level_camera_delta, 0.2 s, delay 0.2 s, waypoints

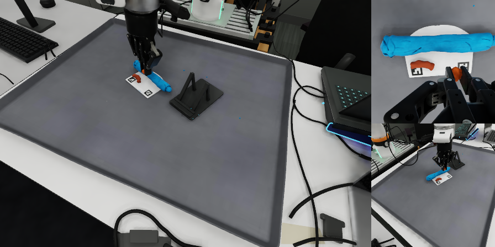R -111 348 431, -8 100 -6, 65 1 -76, 17. Camera 414, 2 83 56, 100 -2 0

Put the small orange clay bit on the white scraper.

R496526482497502503483
